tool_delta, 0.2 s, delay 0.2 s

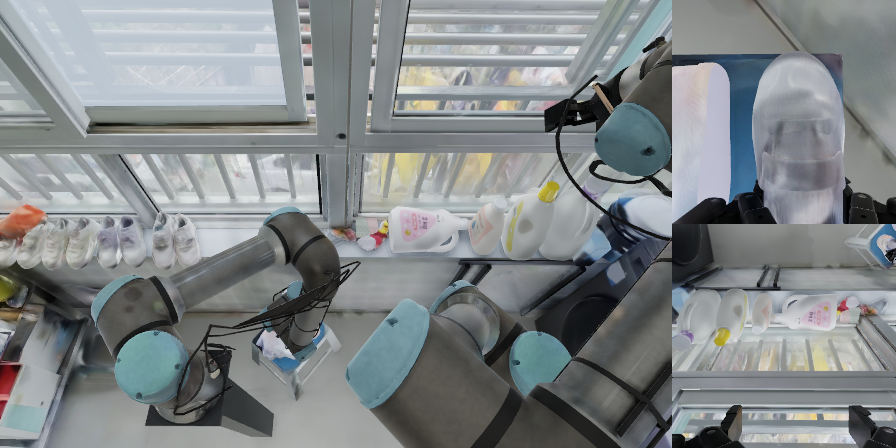R 430 503 528, 2 87 49, -100 2 2, 87. L -134 1523 501, 0 100 0, 65 0 76, 56. Camera 1919, 0 85 53, 100 0 0

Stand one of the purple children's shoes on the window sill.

L537517429504500486460
